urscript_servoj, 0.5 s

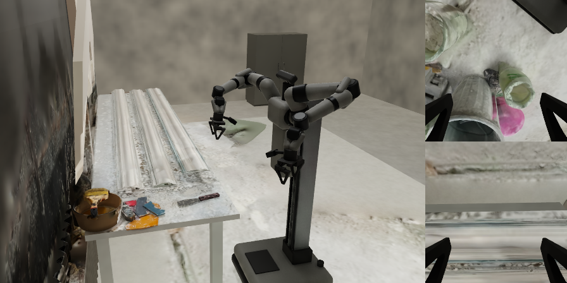R joints -58 85 -51 -135 -29 -48 -67, 367 -190 133, 14 0 -99, 1 100 0, 89. L joints -73 130 -79 -133 11 25 -65, 210 439 138, -1 0 -100, -82 -57 1, 89. Torso joints 569. Base. Camera 873 1749 826, -23 -91 -34, -97 24 0
servoj([-1.0168, 1.4902, -0.8973, -2.3491, -0.5059, -0.8313, -1.1762]) # right
rq_move(2) # right
servoj([-1.2784, 2.2610, -1.3861, -2.3294, 0.2001, 0.4423, -1.1426]) # left
rq_move(3) # left
set_torso([0.569])
set_base([0.000, 0.000, 0.0000])

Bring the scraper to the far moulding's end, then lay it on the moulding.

set_base([0.023, -0.007, 0.0215])
